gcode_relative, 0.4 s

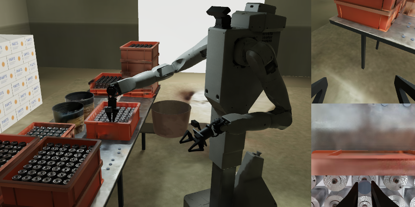R 673 -365 118, 13 23 -96, 87 -49 0, 17. L 440 248 191, 93 1 -38, 1 -100 0, 89. Base. Camera 1103 1449 919, -36 -87 -34, -92 38 0

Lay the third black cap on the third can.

T1 G91 G1 X0.9 Y4.3 Z-5.4 A0.2 B-0.1 C0.1 S9.6
T2 G91 G1 X0.0 Y0.0 Z0.0 A0.0 B0.0 C0.0 S89.1
